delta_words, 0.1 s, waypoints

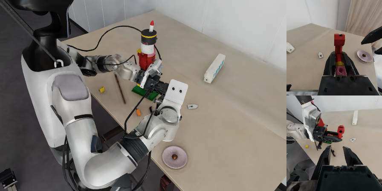R 76 475 481, 10 42 90, 95 24 -22, 32. L 99 505 545, 88 29 -37, -38 -2 -92, 15. Camera 624, 0 69 73, 100 0 0

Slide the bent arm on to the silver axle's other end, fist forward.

R left 1 down 1 tipaway 0 open 1 L left 28 up 7 near 2 tipaway 0 close 12
